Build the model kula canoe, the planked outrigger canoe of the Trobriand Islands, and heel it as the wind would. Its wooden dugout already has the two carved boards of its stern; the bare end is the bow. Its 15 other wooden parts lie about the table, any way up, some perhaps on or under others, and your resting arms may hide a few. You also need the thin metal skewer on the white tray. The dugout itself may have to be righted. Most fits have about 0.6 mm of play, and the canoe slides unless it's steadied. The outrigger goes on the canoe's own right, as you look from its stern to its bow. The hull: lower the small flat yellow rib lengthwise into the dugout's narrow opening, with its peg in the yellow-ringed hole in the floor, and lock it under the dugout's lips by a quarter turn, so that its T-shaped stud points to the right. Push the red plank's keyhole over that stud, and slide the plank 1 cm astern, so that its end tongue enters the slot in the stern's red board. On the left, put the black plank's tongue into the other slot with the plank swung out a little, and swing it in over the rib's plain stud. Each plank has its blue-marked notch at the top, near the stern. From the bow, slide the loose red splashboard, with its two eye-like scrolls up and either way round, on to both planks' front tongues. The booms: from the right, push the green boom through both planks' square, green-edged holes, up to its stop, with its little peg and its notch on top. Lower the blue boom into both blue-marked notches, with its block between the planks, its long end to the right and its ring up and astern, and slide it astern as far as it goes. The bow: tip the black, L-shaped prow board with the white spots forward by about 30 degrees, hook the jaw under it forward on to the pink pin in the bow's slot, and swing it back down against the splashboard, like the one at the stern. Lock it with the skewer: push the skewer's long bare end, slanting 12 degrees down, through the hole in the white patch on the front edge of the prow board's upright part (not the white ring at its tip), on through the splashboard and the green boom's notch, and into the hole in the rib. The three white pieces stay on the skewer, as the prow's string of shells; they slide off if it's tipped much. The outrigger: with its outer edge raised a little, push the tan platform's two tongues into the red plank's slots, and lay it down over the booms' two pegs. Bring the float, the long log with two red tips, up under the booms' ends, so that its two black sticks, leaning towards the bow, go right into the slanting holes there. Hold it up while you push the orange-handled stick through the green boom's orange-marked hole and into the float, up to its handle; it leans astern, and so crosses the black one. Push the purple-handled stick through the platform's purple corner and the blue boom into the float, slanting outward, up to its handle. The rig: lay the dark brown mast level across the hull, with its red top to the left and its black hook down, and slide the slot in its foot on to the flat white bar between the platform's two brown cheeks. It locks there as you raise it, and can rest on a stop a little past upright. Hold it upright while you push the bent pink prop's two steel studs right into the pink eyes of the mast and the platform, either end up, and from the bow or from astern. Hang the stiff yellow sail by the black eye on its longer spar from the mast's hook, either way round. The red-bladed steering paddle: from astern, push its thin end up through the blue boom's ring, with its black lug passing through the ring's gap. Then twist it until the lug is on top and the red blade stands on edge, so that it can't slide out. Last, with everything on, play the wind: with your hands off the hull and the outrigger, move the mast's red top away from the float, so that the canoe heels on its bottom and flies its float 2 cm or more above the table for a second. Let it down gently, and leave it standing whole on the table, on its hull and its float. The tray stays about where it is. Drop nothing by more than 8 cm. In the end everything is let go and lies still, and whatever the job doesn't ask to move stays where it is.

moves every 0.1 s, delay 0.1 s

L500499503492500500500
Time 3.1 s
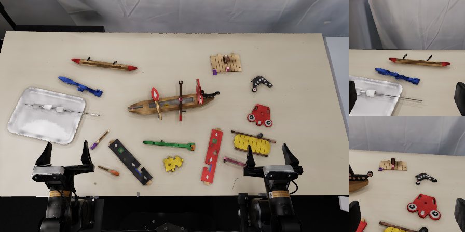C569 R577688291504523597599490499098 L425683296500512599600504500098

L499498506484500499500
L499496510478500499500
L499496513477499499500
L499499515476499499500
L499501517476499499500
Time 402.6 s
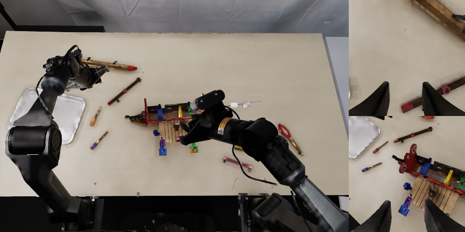C569 R515662302445573540577527557034 L431714362514594532589474538031

R485513490497478509500 L504493526502478486500
R485508496500480512500 L504497525502478486505
R485502500502482515500 L504500524501478486505
R487495506506485518500 L504501525501479487505
R489491511508488520500 L503502525500479487500
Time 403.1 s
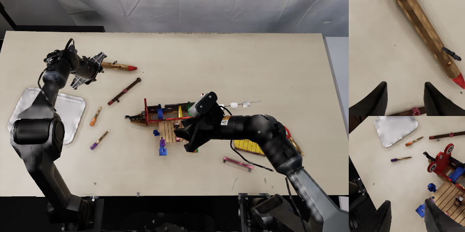C569 R510665300425563522553536577034 L433715370518591537568461563035

R492487516511492520500 L503502525500479486500
R495485519512495519500 L502501523500479487500
R498488514509497514500 L502499517501485490500
R499494509504498508500 L502498516501486491500
R499498504500499504500 L502498517501487491500
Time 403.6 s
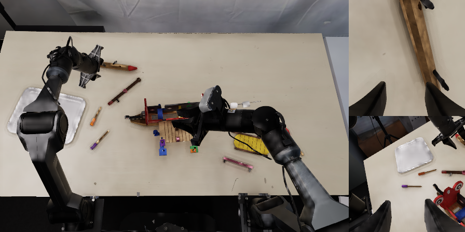C569 R508660306411541522537534586034 L433720376521590539542456579037

R499501502 L501498517501487491500
R499501502 L501496513502491493500
R499502502 L501495512502492494500
R499502502 L501495512502492494500
R500501502 L501495513502491494500
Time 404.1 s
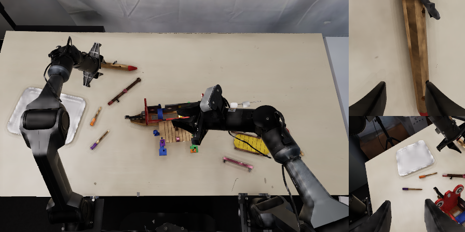C569 R508660306411539522536534587034 L434723379522589541527454585037

L501496513501491494500
L501496513501492494500
L501494510502494495500
L501493506502497497500
L501492505502499498500
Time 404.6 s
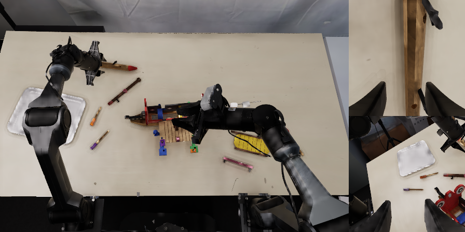C569 R508660306410538521536536586034 L434724382523588542516454587037

L501492505
L501492505
L501492505
L500493503
L500496502
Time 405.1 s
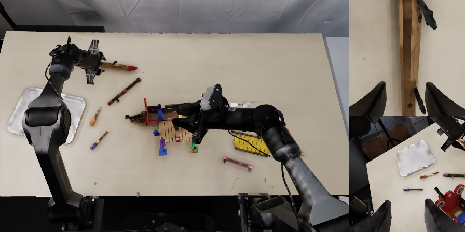C569 R508660306410538521536536586034 L434723383523587543515453587037

L500497500
L500498500
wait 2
R500514493497498495500
R500528485493496490500
R500532483491496488500
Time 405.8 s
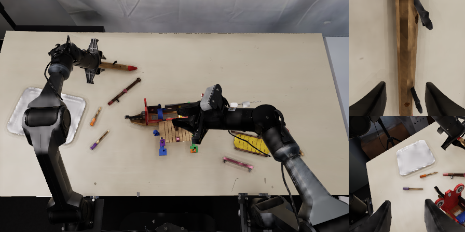C569 R508662306411540521536536586034 L434723383524587544514452587037

R502537479490495486500
R503539478490495485500
R504536480491496486500
R507536479491496485500
R509538478491496484500
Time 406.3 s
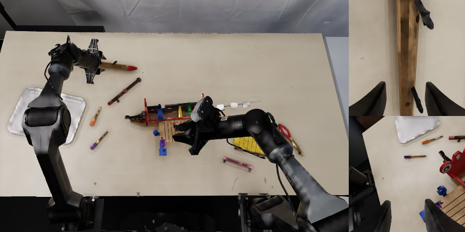C569 R509675298419558509537540584034 L434723383524587544514452587037

R509533481492497485500
R511534480492497484500
R514536479493497483500
R513531482494497485500
R516532482494497483500
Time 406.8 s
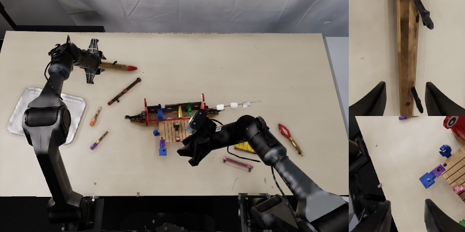C569 R513688290432574498542541581034 L434723383524587544514452587037

R519533482495497481500
R517528484496498484500
R520529484496498483495
R523530484497497481495
R520525488498498484500
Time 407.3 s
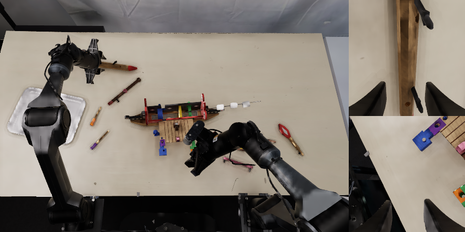C569 R520699283451586489547537580031 L434723383524587544514452587037

R524526489499497482500
R528527489500497480500
R523522491500498484500
R527522492501498483500
R531523493503496480500
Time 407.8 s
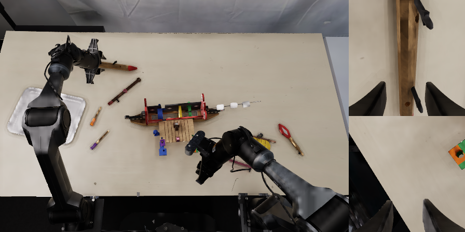C569 R530708278473595485552527581030 L434723383524587544514452587037

R524517496503497485500
R527517499504497483495
R530517500505496481495
R536518501508495478500
R539517504510494477500
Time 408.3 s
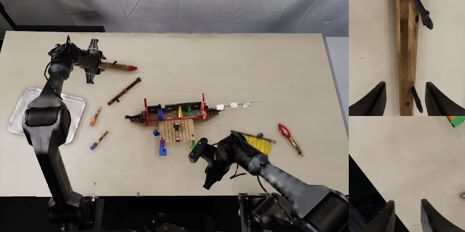C569 R541715275498599487552512584026 L434723383524587544514452587037

R538514508511494478500
R534511512512493479500
R523507510510495486500
R519504512510494488500
R516503513510494490500
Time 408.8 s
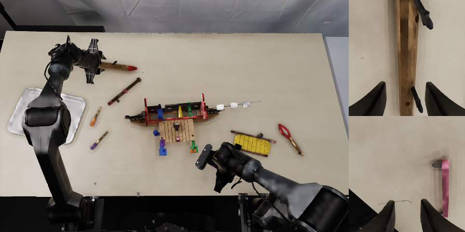C569 R555719277526596499545488588026 L434723383524587544514452587037

R516503513510494490500
R511503510508495493500
R508502510508495494500
R506501510508495495500
R506500510508495495500
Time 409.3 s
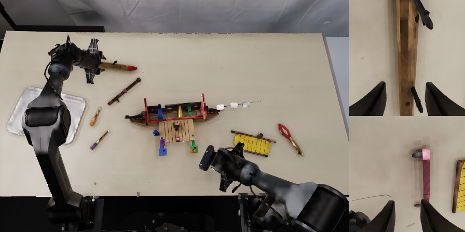C569 R560719280537592510537475589025 L434723383524587544514452587037

R506500510507495495500
R506501510507495496500
R506501510507495496500
R503501508505496497500
R500501506504497499500
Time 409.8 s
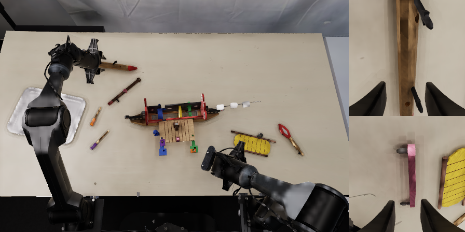C569 R563719283543588519531466589025 L434723383524587544514452587037

R499501504503498500500
R499501503
R498501503
R498501503
R498501502
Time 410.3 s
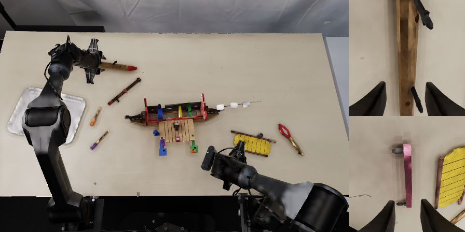C569 R563719284543588521530464588025 L434723383524587544514452587037

hold
hold
hold
hold
R504510503498500500500
R508519506496500501500
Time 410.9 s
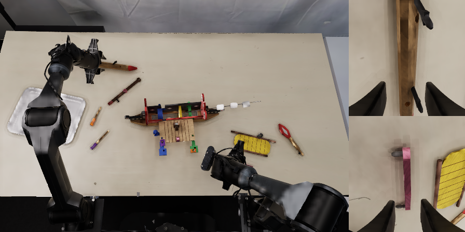C569 R563720284543588522529463588025 L434723383524587544514452587037

R507516505496500501500
R506514504
R507514504
R507513503
R505510503
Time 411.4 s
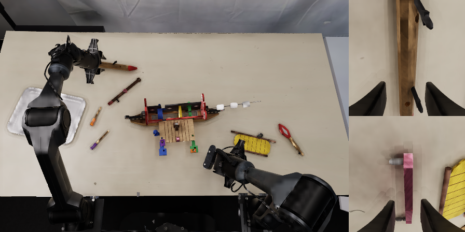C569 R566726286542589519529467590025 L434723383524587544514452587037

R503505502
R502502501
R502501501
R502501500
hold
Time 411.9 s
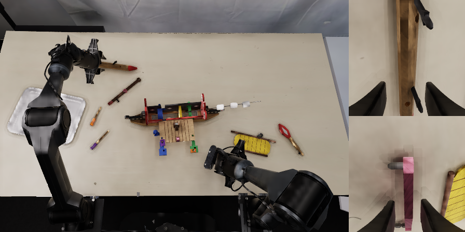C569 R566728286542589520528467590025 L434723383524587544514452587037

hold
R501500500500501500474
R500500500500501500474
R500500500500500500489
R500500500500500500493
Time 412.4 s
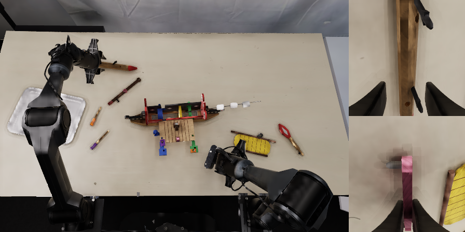C569 R567728286542589519529467590008 L434723383524587544514452587037

R500500500500500500493
R500500500500500500493
R500488500
R500476500
R500478500
R499485500
R499493500
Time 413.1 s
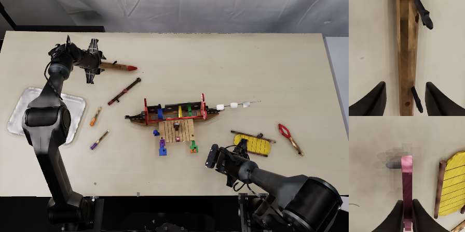C569 R567724286543588519529467590008 L434723383524587544514452587037

R498495501
R498495502
R498496502
R498497501
R499498500
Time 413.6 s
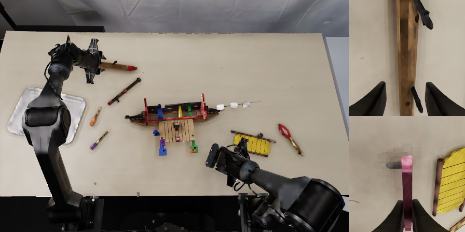C569 R567723286543589519529467590008 L434723383524587544514452587037

hold
hold
hold
hold
R514501499
R528502497500499500493
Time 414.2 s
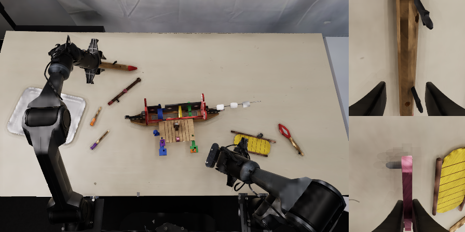C569 R567722286542589519530467589008 L434723383524587544514452587037

R535504496
R525504497
R519504496501497501493
R517504495501497501493
R517505494501497501493
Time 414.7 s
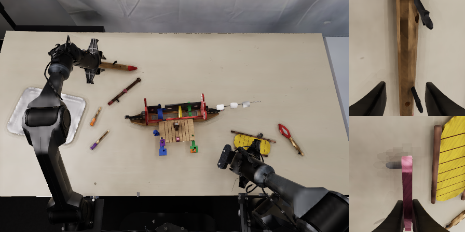C569 R577722285542589519530467589007 L434723383524587544514452587037

R515505494
R512504496
R510504496
R509504497
R508504496
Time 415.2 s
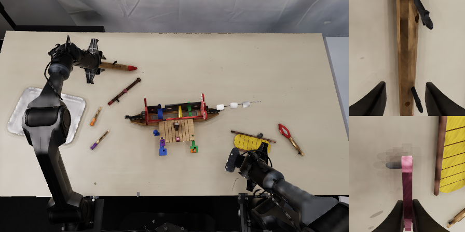C569 R583723282541589520530466589007 L434723383524587544514452587037

R508504496
R507503497
R504503498
R502503499
R501503499
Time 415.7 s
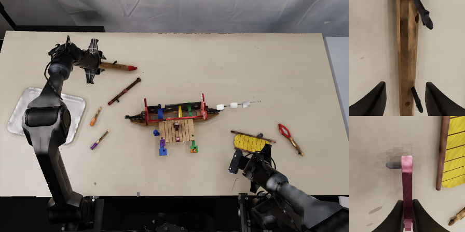C569 R586724281541589520530466589007 L434723383524587544514452587037

R501502499
R501502499
hold
hold
hold
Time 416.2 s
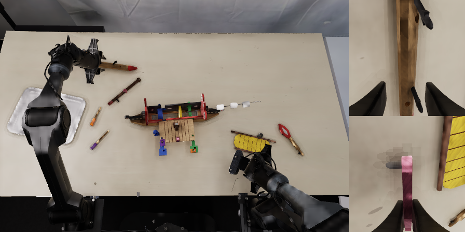C569 R586724281541589520529466590007 L434723383524587544514452587037

hold
hold
R500504500
R499507501499499500493
R499508501
R500508500
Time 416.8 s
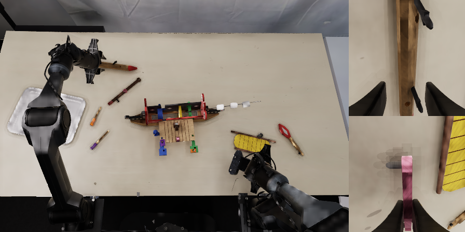C569 R585725282540589522527466590007 L434723383524587544514452587037

R501508499
R501508499
R500507499
R500505499
R501503498
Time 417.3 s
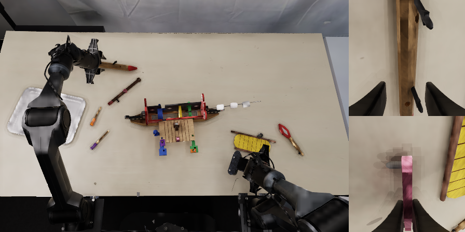C569 R585728282540589521527467590007 L434723383524587544514452587037

R501502498
R501502498
R500502498
R500501498
hold
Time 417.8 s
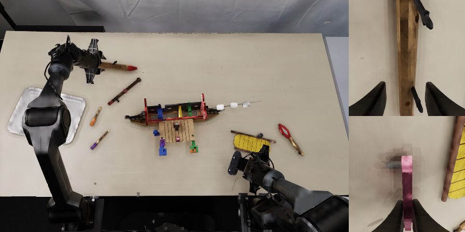C569 R586728282540589521527467590007 L434723383524587544514452587037

hold
R500501499500501500514 L497501503496499505500
R500501499500501500511 L495501506492498510500
R496494499501502501508 L490503505491496513500
R492487500501502502500 L492508501491495512500
R491484501502503502500 L493510498492496510500
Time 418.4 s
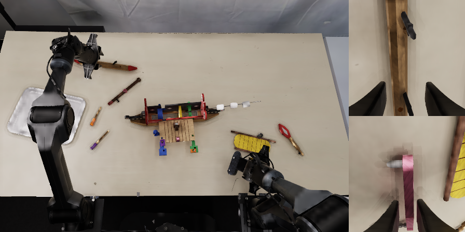C569 R585728281540589520529467590017 L431720386515590540516458589037

R491483502502503502500 L494509499494496508500
R493486502 L496508499495497506500
R494490504503503502500 L498507498496498504500
R493492507504505503500 L500507498497499503500
R492492509505507504500 L500507498
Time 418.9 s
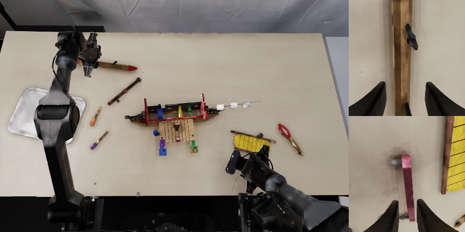C569 R582724281539590519533466588018 L429720386506593536516464592037

R491492509506508505500 L501508498
R492493508506508505500 L501508498
R495494507505506503500 L501506498
R497495506503503502500 L500504498
R497495505502501501500 L500502499
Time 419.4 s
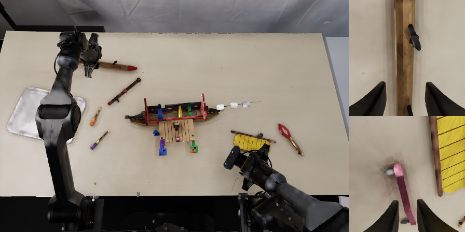C569 R580723282537591520542464583018 L429722386505594535516465592037

R498495504
R498496504
R498496504
R499496503
R499497502
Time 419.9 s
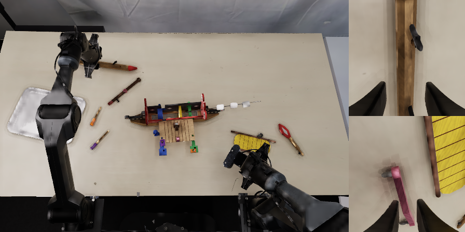C569 R580722283537591521543463582018 L429722386505594534516466592037

hold
hold
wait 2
L500511503
L501521507
L501519507
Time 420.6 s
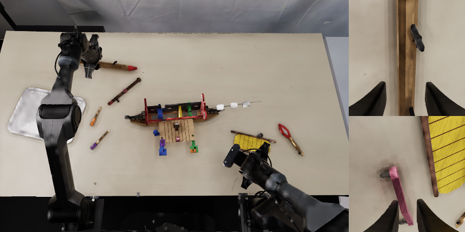C569 R580722284537591522543463582018 L429724385505594533516467593037

L501516509
L501512511503500499500
L502508512504500499500
L502506511504500499500
L501503508503500499500
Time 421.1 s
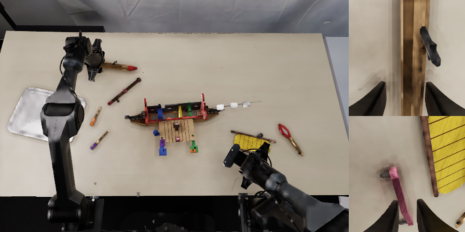C569 R580722284537591522543463582018 L430732387505595532516468593037

L501500507
L501498506
L501498506
L501498505
L501498505
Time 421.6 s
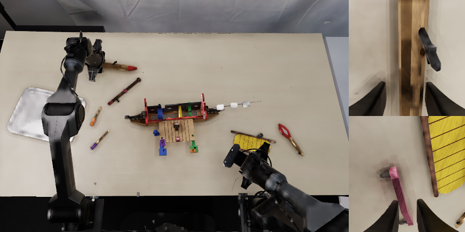C569 R580722284537591522543463582018 L430733387505595532516468593037

L501498504502500500463
L501499503501500500463
L501499501501500499478
L501499500500500500478
L500500500500500500478
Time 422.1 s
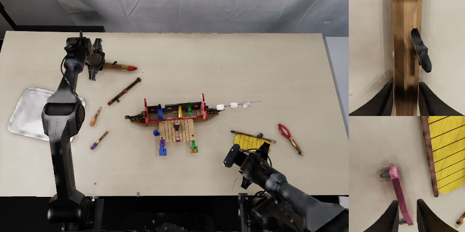C569 R580722284537591522543463582018 L430732389505594534516466593023

L500487499
L501475499
L501477499
L500483499
L500490499
L500493498
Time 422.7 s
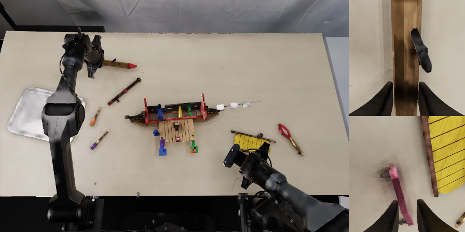C569 R580722284537591522543463582018 L430728389505594534516466593023

L500493498
L500493498
L500494498
L500497499
hold
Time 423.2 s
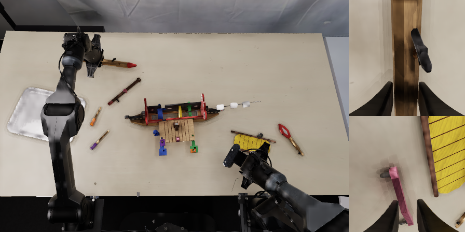C569 R580722284537591522543463582018 L430727389505594534516466592023

hold
hold
hold
R497498503503506503500 L506486498501501499490
R493496507506511505500 L512473495502502497490
R492495508507512506500 L515468494503502497490
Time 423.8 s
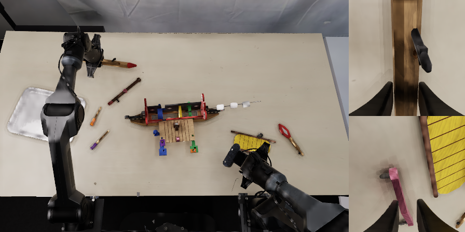C569 R579722284536591522545462581018 L430725388505594534516466592023

R492494508507513507500 L526476497504504495490
R492494508506513507500 L536487499505505494490
R492494509506514507500 L543494502505506493490
R495496506505511505500 L532498503505505494490
R495496506505511505500 L532496504506505494490
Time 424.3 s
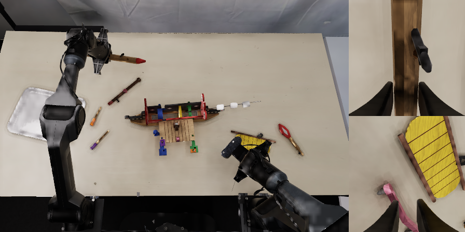C569 R575719287531592525561460569018 L443716388513591539518459590023

R494495507505512506500 L534494505507505494490
R492493509506514507500 L539493506508505493490
R495495506504511505500 L531495505506504494490
R496495506504511505505 L533494503506504494490
R495494507505512506505 L535494502507504493490
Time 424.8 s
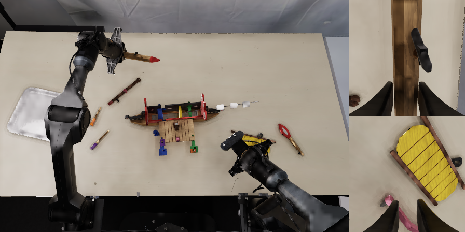C569 R572717290528592527573461557019 L457714389523587544519452585023

R493493509506514508500 L540492502508504492490
R495495506505511506500 L531494502506503494490
R495495506504511506500 L531493501506503494490
R494493508505512507500 L534492500507503493490
R493492510506514508500 L539490500508503492490
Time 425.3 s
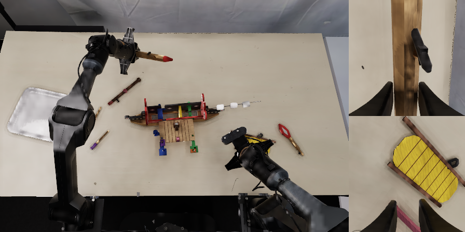C569 R570715292525593528583464544022 L470712389533581548518445581023

R495494507504510506500 L530492501506502494490
R495494507504511506500 L530491499506502494490
R494493508505512507500 L533490497507502493490
R493491510506514508500 L538488496508502491490
R496493507504510506500 L529491498506501493490
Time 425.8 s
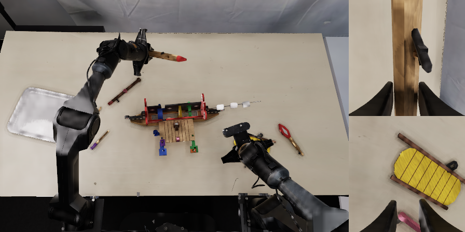C569 R567712295521593531591470529022 L485709387542574552515438577023

R496493507504510506500 L529490497506501493490
R495492508504512507500 L531489495507500493490
R493490509505514509500 L536487493508500491490
R496493507504511507500 L527490495506500493490
R496493507504511507505 L527489494506499493490
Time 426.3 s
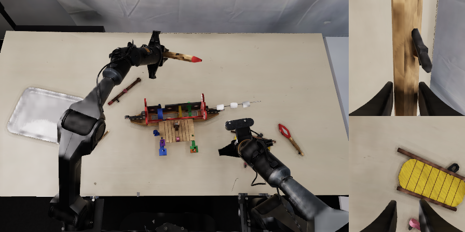C569 R564709298517593533596477514022 L500706384550566556509431572023

R495492508504512507505 L529488492506498492490
R494489509505513509500 L532486490507497491490
R496492507503510506500 L525489492506498494490
R496492507503510507500 L525489490506497493490
R495491507503512508500 L525488487506496492490
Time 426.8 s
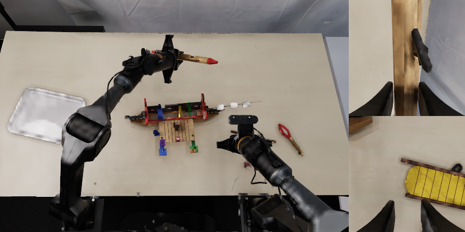C569 R562706300514593535599486499026 L513702379556557560502427568023

R494489508504513509500 L529486485506495491490
R496492507503510506500 L521489489505496494490
R497492507503510507500 L520490485505495494490
R496490507504512508500 L519491481505493493490
R494488509504513510500 L520490478505490492490
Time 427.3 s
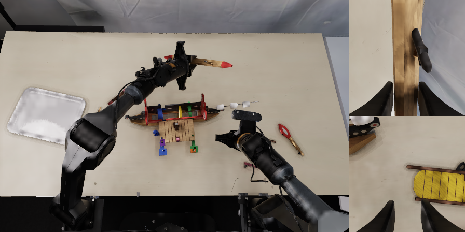C569 R560703303510592537599495485026 L525698372558548565491424564023

R496491507503510507500 L515492484504493494490
R496491507503510507500 L510495479504491495490
R496489508503511508500 L506498473503488495490
R495487509504513510500 L503498469503485494490
R494486509504514511505 L500501464503485497490
